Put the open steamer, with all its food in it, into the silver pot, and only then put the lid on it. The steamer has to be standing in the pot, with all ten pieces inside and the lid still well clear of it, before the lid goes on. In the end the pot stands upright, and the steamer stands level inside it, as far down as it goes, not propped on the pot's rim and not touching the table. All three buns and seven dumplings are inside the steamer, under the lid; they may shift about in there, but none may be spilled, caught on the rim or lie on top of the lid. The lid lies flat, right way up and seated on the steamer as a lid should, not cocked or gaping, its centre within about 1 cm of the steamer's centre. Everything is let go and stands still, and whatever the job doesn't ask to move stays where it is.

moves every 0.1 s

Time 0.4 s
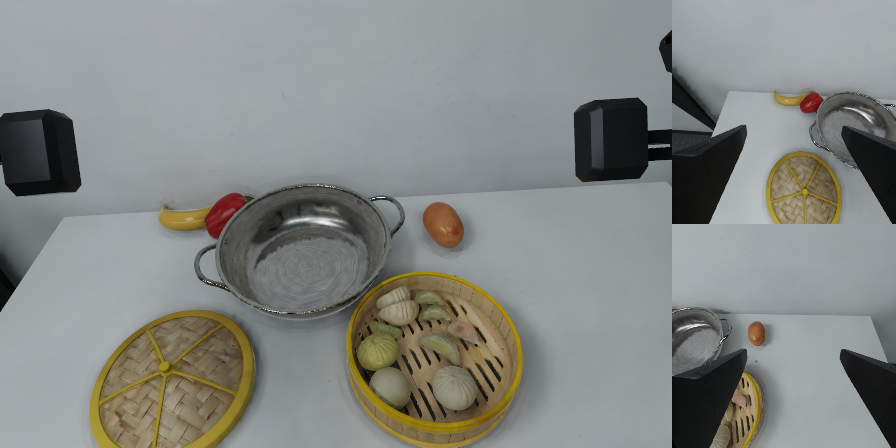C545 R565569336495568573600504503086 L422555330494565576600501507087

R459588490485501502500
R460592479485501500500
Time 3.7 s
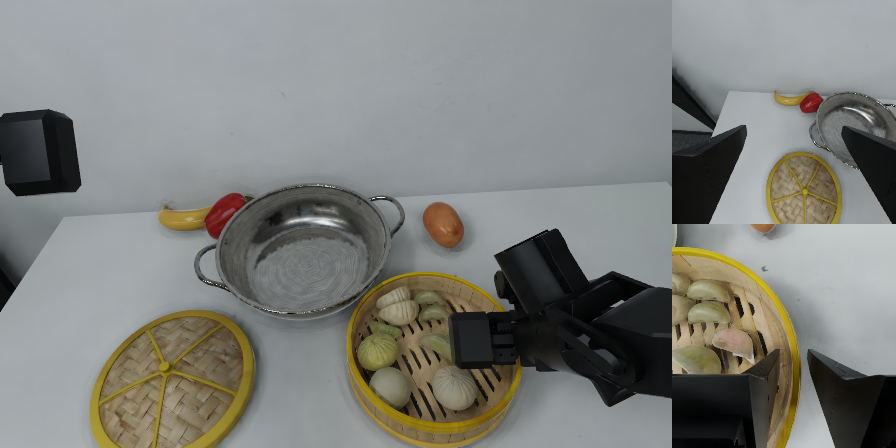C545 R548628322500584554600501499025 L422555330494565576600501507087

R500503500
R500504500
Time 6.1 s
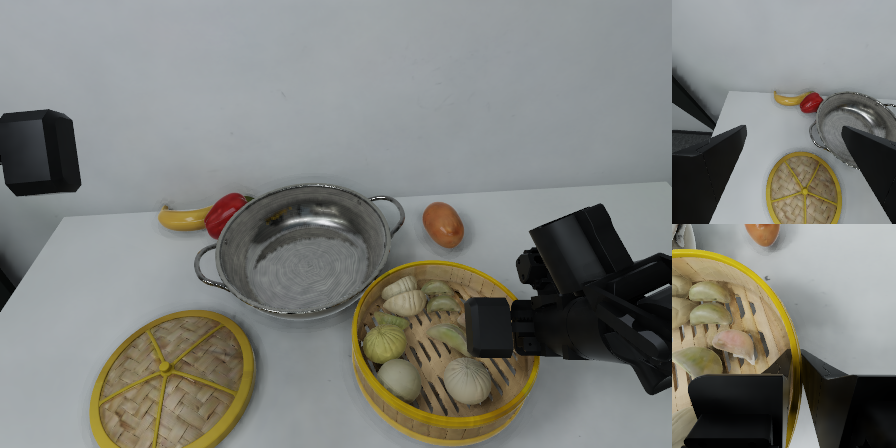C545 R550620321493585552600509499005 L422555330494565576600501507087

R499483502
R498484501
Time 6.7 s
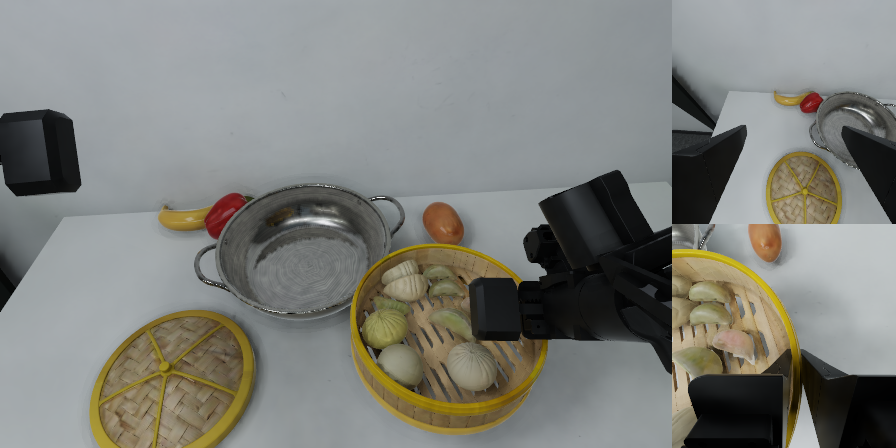C545 R550612321493585552600509499005 L422555330494565576600501507087

R499484501
R498484501
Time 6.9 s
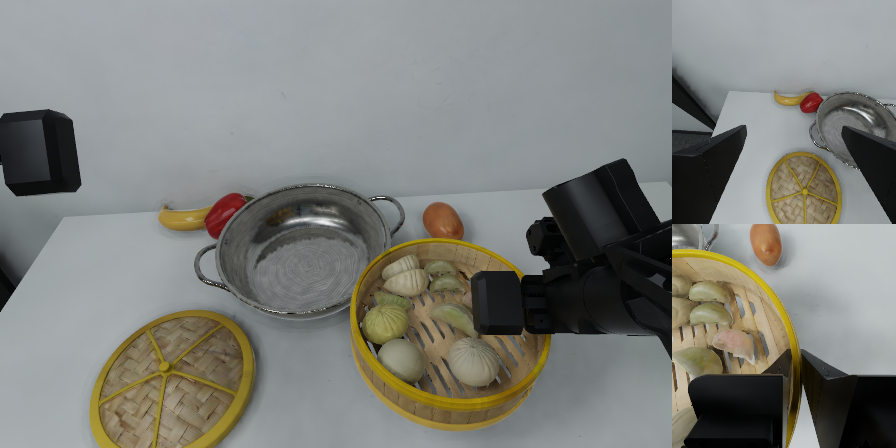C545 R550609321493585552600509499005 L422555330494565576600501507087

R498485501
R499488501
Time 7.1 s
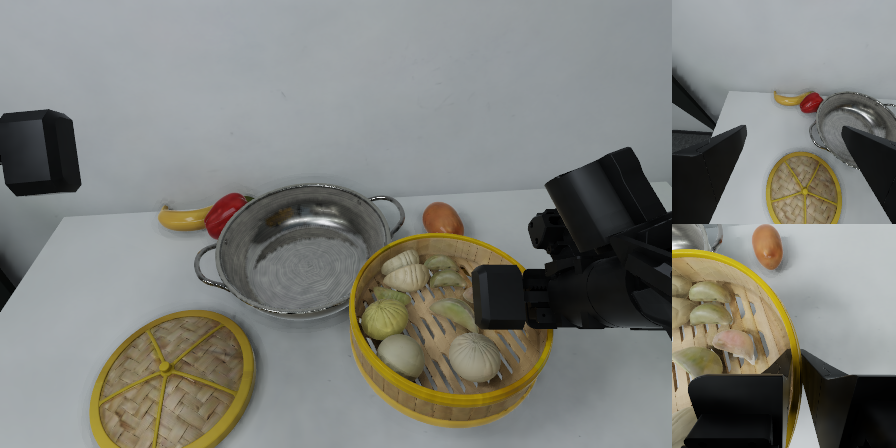C545 R550607321493585552600509499005 L422555330494565576600501507087

R499492501
R499496502
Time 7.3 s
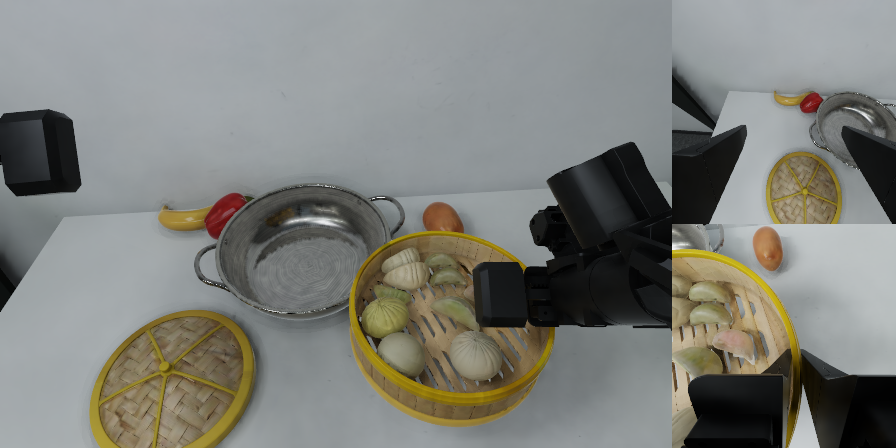C545 R550606321493585552600509499005 L422555330494565576600501507087

R498497501
R498498501
R499497501
R499498501
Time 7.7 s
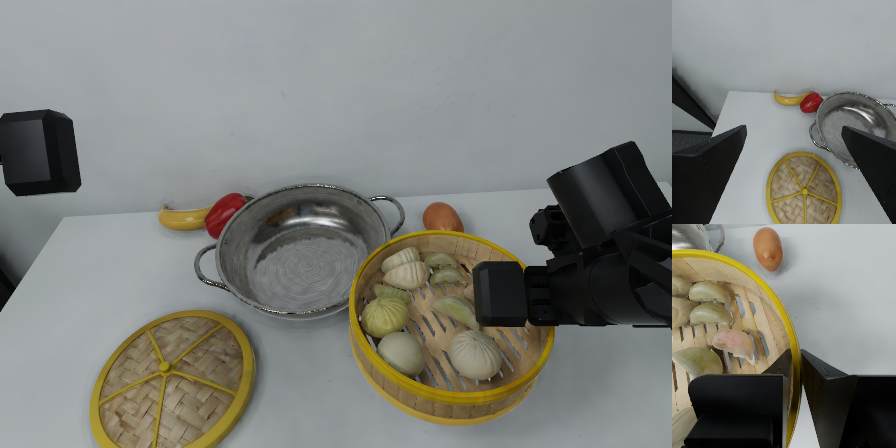C545 R550606321493585553600509499005 L422555330494565576600501507087

R499498501
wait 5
R498499502
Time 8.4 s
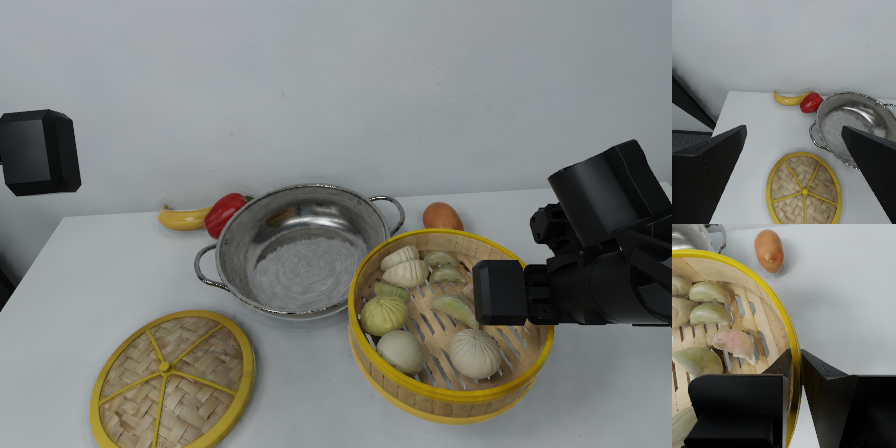C545 R549605321492584553600510499005 L422555330494565576600501507087

R495495507
R491492514
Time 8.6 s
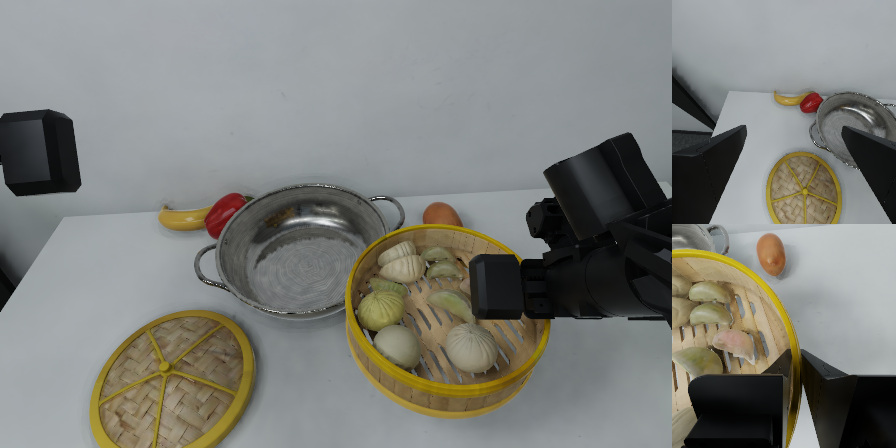C545 R549604322492584553600510499005 L422555330494565576600501507087

R486488521
R481487528
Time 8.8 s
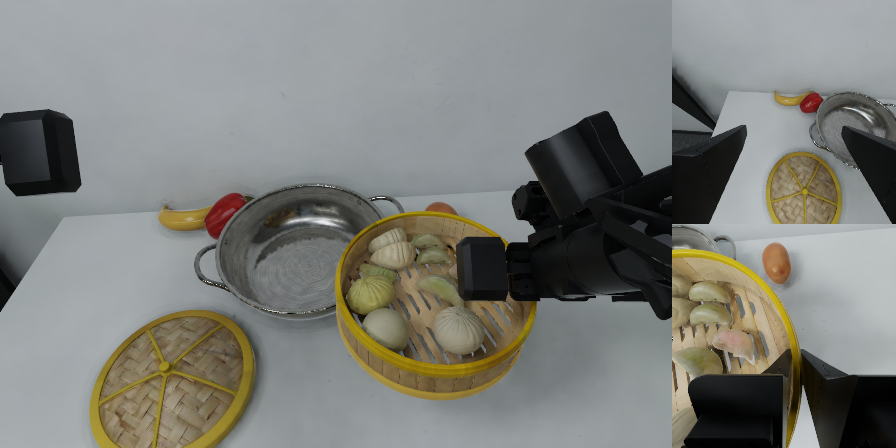C545 R545602328492584553600510500005 L422555330494565576600501507087

R477486533
R473487536
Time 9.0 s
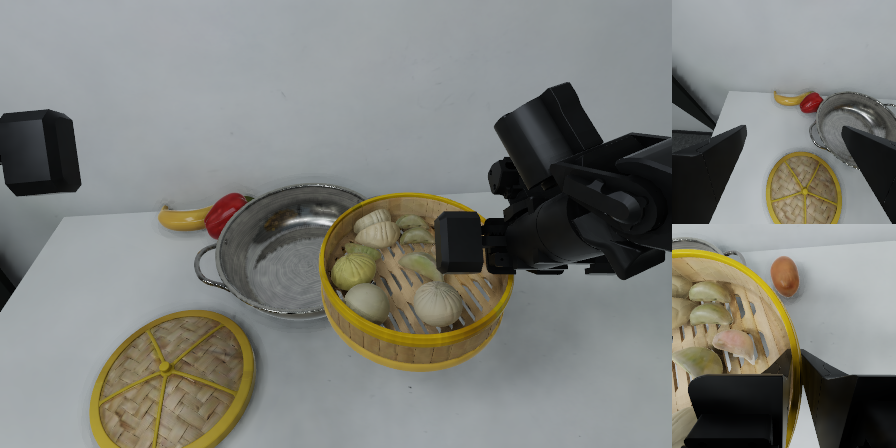C545 R540599335492584553600510500005 L422555330494565576600501507087

R470489538
R467492539
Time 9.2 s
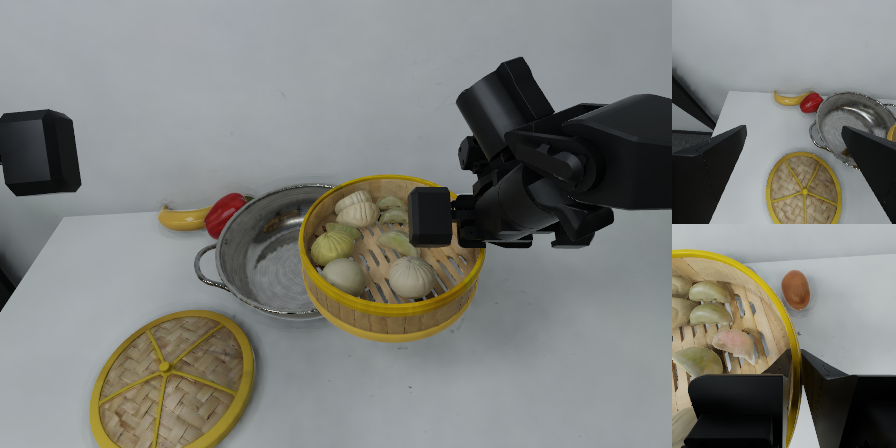C545 R534597343492584553600510500005 L422555330494565576600501507087

R465496539
R463499538
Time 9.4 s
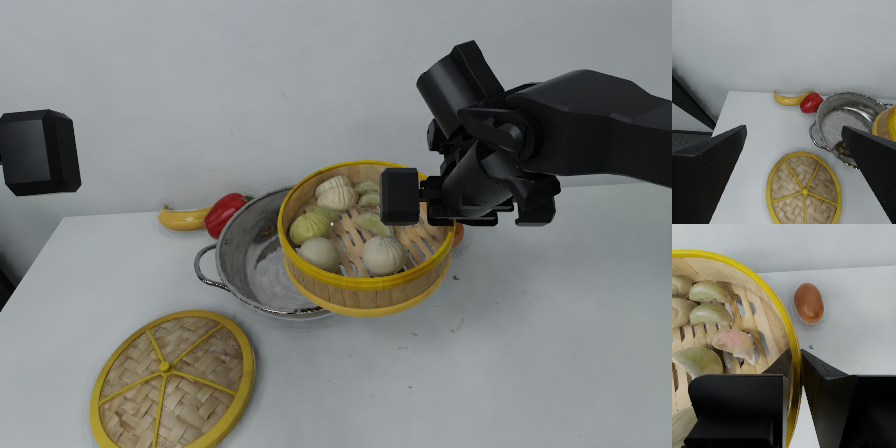C545 R527597350492585553600509500005 L422555330494565576600501507087

R463503535
R465507532500501499496
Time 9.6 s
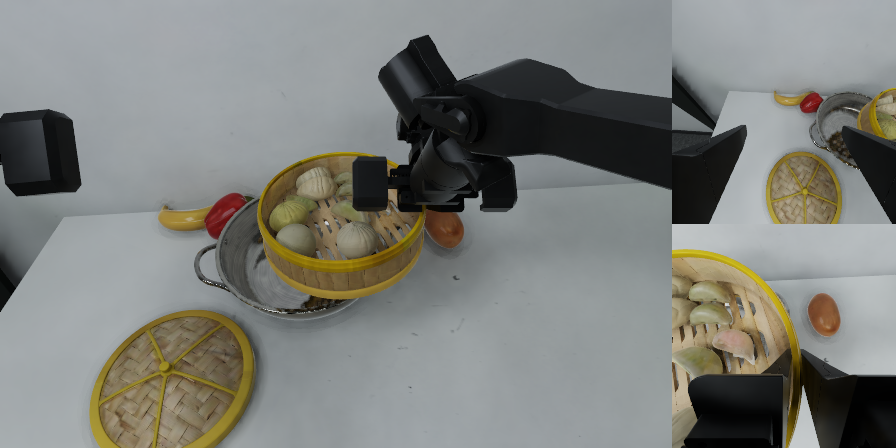C545 R521598356492585553600509500005 L422555330494565576600501507087

R467509527
R469510523
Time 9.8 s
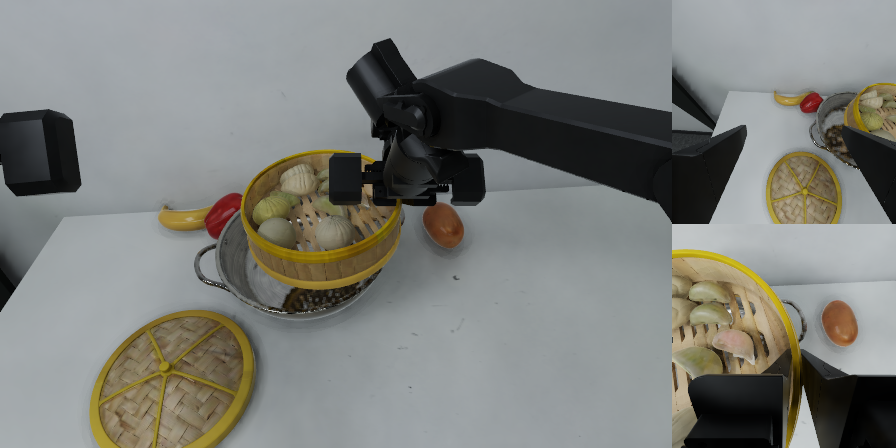C545 R514600362493585553600509499005 L422555330494565576600501507087

R474511518
R480511514
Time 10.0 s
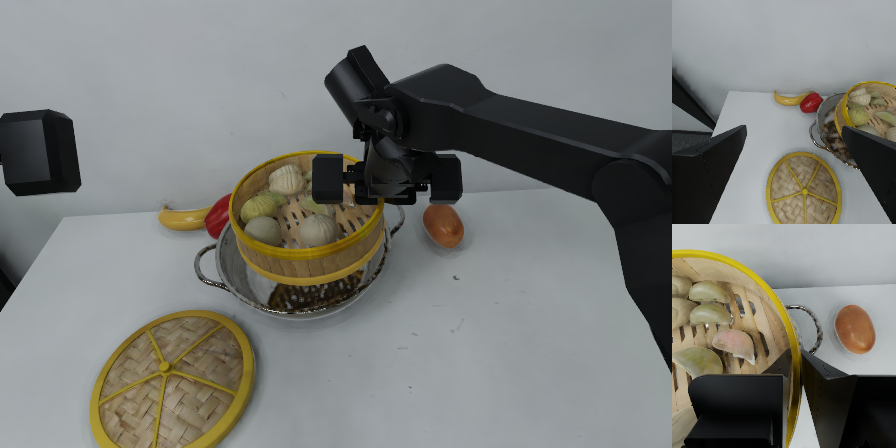C545 R509603365493585552600508499005 L422555330494565576600501507087

R485508510
R491505506
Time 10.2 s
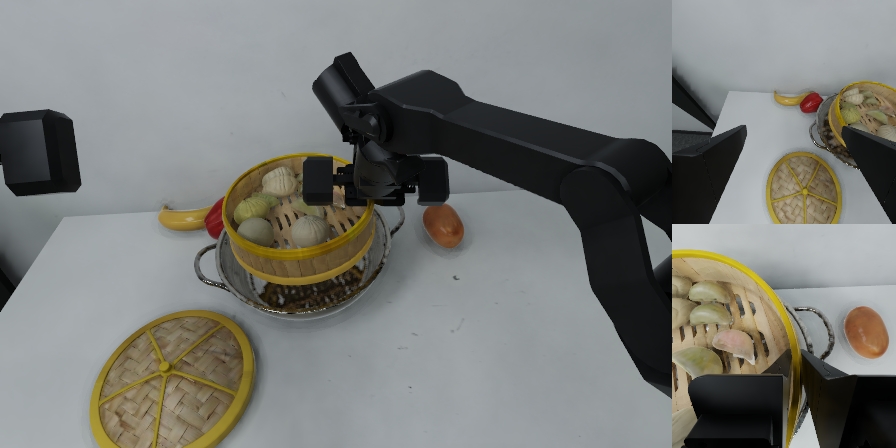C545 R505605367493585552600508499005 L422555330494565576600501507087

R497502502
hold
